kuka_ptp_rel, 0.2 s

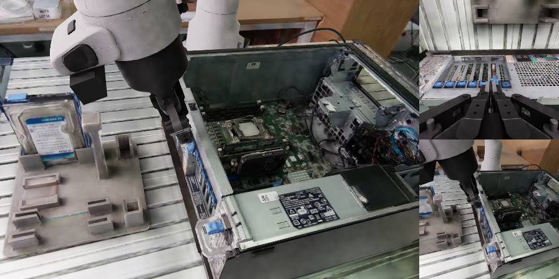R joints 30 11 -25 -125 25 122 -1, 498 108 185, -19 27 -94, -82 -58 0, 1. Camera 791 213 485, -69 -15 -71, -33 94 12

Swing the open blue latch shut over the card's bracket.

GRIP(0.4)
